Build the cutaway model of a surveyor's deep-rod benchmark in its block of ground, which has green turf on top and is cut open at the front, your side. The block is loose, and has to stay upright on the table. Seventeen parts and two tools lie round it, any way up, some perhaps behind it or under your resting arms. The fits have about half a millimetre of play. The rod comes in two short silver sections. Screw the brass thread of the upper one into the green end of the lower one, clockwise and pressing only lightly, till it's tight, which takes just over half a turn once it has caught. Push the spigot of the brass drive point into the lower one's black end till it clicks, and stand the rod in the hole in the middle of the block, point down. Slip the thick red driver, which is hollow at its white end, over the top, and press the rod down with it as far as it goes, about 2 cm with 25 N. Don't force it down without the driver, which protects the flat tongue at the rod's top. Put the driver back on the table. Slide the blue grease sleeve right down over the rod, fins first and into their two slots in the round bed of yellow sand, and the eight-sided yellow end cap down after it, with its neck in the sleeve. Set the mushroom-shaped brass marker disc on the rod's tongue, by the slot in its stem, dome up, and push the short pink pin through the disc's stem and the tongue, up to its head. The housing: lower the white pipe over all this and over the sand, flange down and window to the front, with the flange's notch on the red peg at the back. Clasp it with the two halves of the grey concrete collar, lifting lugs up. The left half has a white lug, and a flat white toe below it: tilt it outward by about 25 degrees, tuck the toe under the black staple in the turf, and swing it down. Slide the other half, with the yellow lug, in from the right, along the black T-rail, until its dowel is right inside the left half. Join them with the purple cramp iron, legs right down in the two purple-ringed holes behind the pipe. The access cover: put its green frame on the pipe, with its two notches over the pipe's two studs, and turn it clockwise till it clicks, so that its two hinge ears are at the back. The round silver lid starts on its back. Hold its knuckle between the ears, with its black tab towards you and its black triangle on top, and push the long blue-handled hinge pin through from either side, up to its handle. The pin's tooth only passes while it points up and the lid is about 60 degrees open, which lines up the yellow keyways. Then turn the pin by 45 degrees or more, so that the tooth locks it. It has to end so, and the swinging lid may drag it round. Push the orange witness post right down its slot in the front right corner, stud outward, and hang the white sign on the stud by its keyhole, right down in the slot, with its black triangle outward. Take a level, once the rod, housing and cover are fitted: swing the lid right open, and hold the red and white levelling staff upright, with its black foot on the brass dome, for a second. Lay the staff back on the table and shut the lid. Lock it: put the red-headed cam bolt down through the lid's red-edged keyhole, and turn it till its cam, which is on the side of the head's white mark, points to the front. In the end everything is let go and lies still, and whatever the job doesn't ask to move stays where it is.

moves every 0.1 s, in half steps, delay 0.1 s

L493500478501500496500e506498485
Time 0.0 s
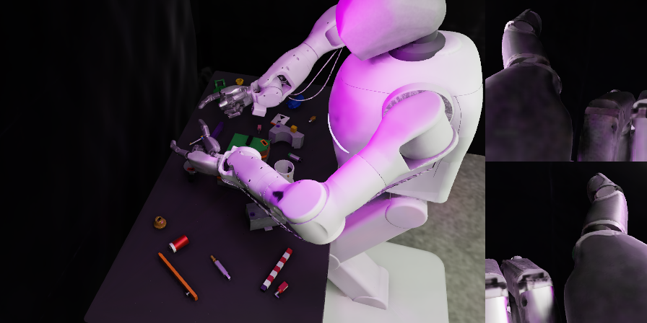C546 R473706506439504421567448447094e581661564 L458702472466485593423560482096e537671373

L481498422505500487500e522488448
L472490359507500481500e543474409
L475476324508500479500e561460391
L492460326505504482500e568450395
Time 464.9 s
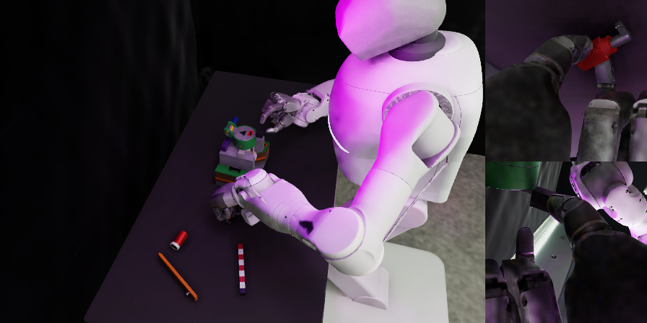C546 R515702480432524431546588485027e622692549 L487747427500600497402500519015e550667352

hold
hold
hold
L500498500500500500512
L500496500500500500512
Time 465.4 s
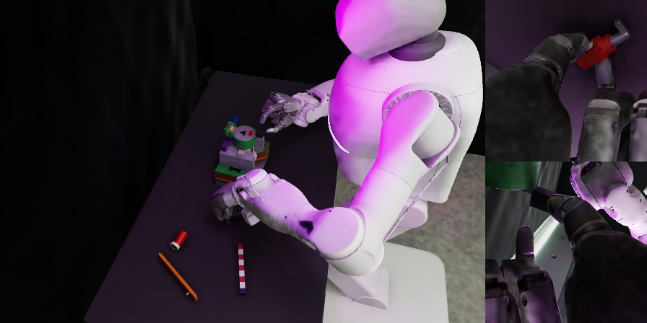C546 R515702480432524431546588485027e622692549 L487747428500600498402500519019e550667352

L498496499500500500506
L498496499
L501486498
L503476497e512500492
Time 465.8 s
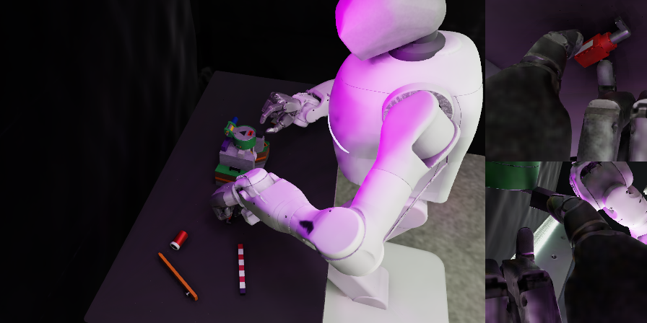C546 R515702480432524431546588485027e622692549 L487746428500600498402500519026e550667352

L502472494e512498490
L505474493
L501480496
L499492497
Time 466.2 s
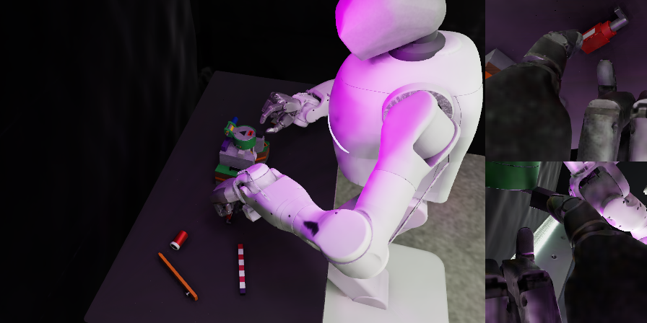C546 R515702480432524431546588485027e622692549 L488741427500600498402500519026e552665350

hold
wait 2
L501486498505500498500
L501474498510502497500
L499474497511502498500
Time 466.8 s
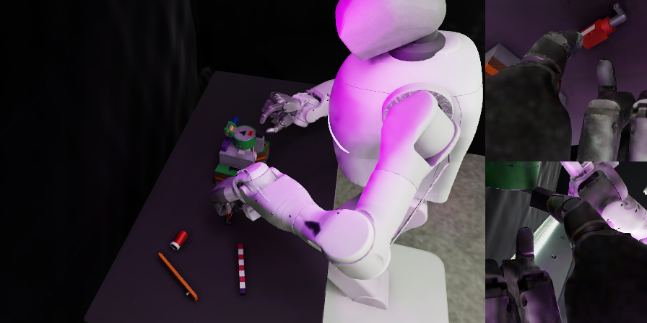C546 R515702480432524431546588485027e622692549 L488738427501600500402501519026e553664349

L499474497511500498500
L499472497511500498500
L500472496514502497500
L500472496514502497500
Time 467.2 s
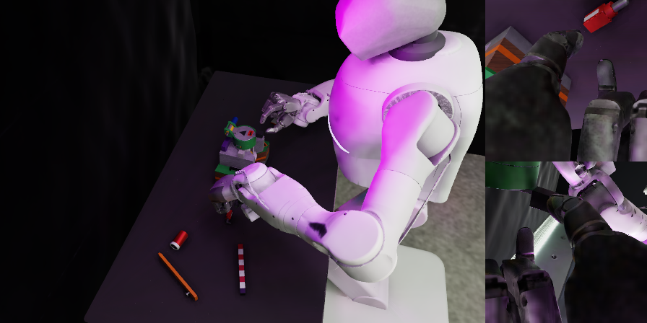C546 R515702480432524431546588485027e622692549 L488733426503600509402501520026e555661346

L498472495511502498500
L499478497509500499500
L498494493519502496500
L498506489533504493500
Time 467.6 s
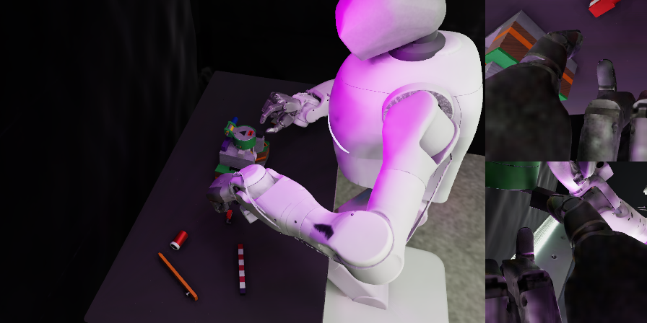C546 R515702480432524431546588485027e622692549 L488728425506598521403501522026e557658343

L496516488524502494500
L498520493511500498500
L500520500509500499500
L501520498507502498500
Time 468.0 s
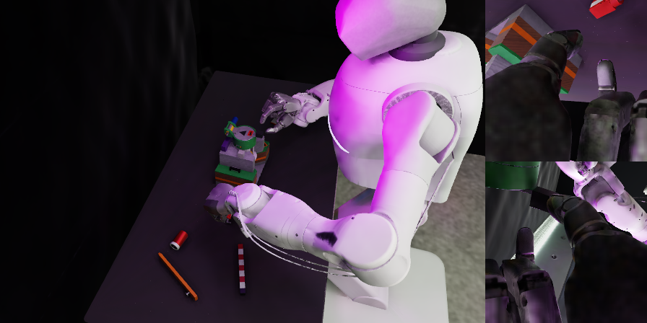C546 R515702480432524431546588485028e622692549 L487731423508594533403500523026e558658342

L501516498507502498500
L500514500507500498500
L500514500505500498500
L502512501505502498500
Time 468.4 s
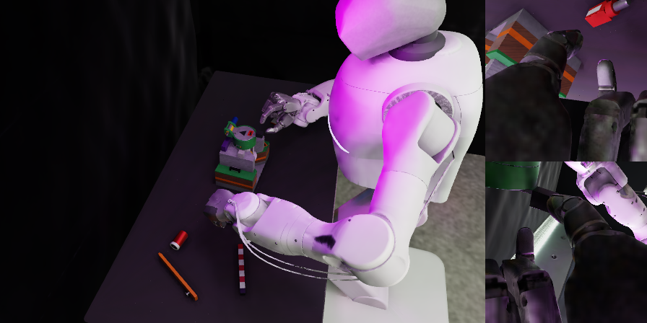C546 R515702480432524431546588485028e622692549 L487735423510592538403500523026e558660343

L502510501
L500510500504500500500
L500510500
L501508498503500499500
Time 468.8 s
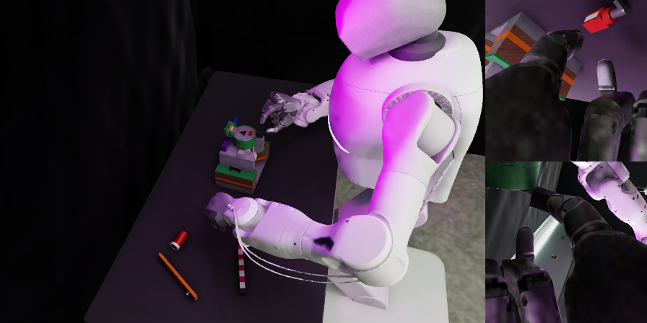C546 R515702480432524431546588485028e622692549 L487736422510591540403500524026e558661344

L500506500504500500500
L502508501505500498500
L502508501505502498500
L500508500
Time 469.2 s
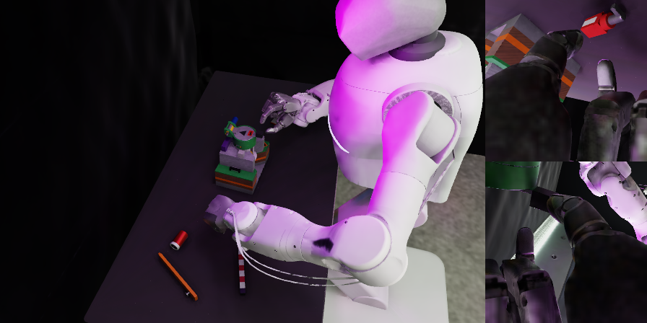C546 R515702480432524431546588485028e622692549 L487738422511590543403501524026e558662344

L500508500504500500500
L500508500
L501508498504500500500
L502508501505502498500
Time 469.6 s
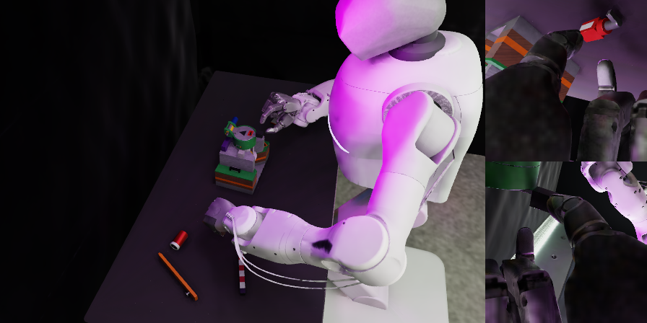C546 R515702480432524431546588485028e622692549 L487740422511589545403500524026e558663344

L502508501505502498500
hold
hold
hold
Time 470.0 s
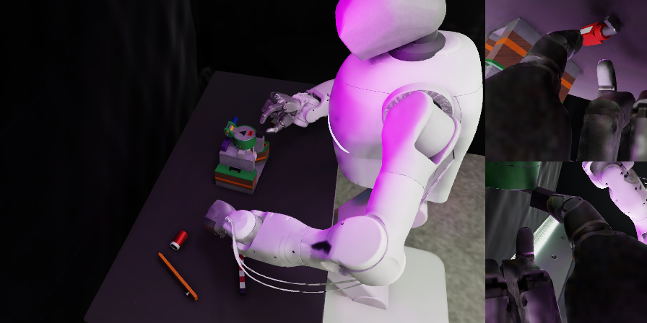C546 R515702480432524431546588485028e622692549 L487741422513587547403500525026e558664345

hold
L501508509500498500500
L501516515501496498500
L502516516
L501514513
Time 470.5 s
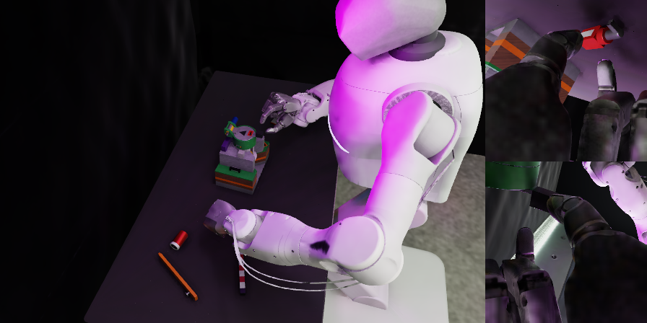C546 R515702480432524431546588485028e622692549 L487743424513587548403501524026e557665346

L499516513
L500510506
L500510506
L499512508
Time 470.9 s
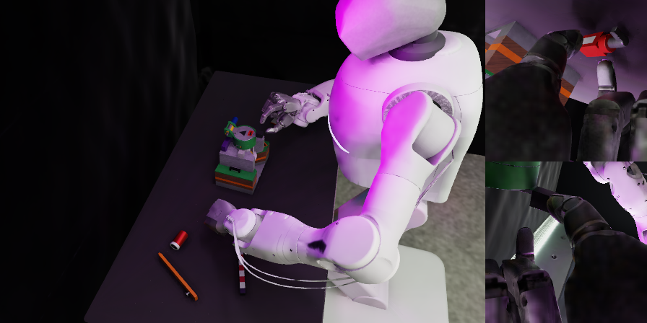C546 R515702480432524431546588485028e622692549 L487745426513587548403501523026e556667348

L501510509
L501508503498500499490
L500506500498500499490
L500504500500500500494
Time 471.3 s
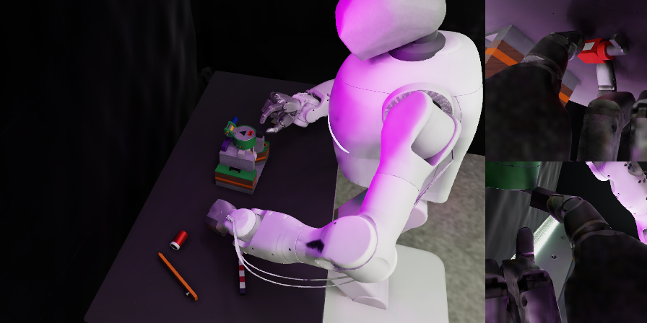C546 R515702480432524431546588485028e622692549 L487747427513587548403502523020e556668349

L500504500
L500502500500500500484
L500500500500500500485
L501500498500500500491
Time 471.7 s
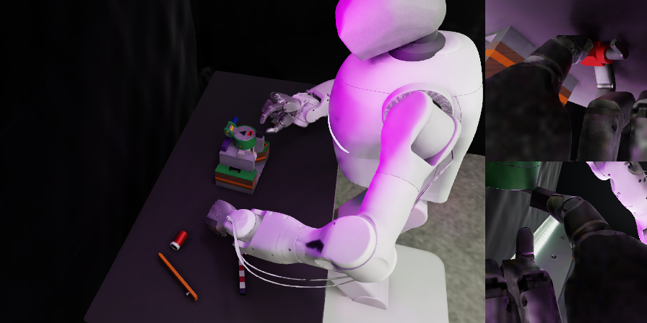C546 R515702480432524431546588485028e622692549 L487747427513587548403502523012e556668349

L501500498500500500491
L500500500500500500491
L500488500
L500476500
L499472497
L499472497
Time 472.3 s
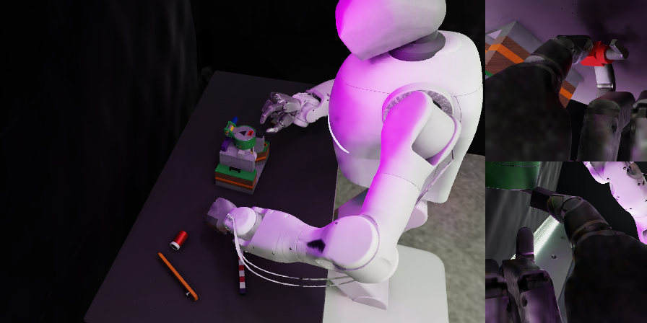C546 R515702480432524431546588485028e622692549 L487744427513587548403502524012e556667348

L498482499
L498494499
hold
hold
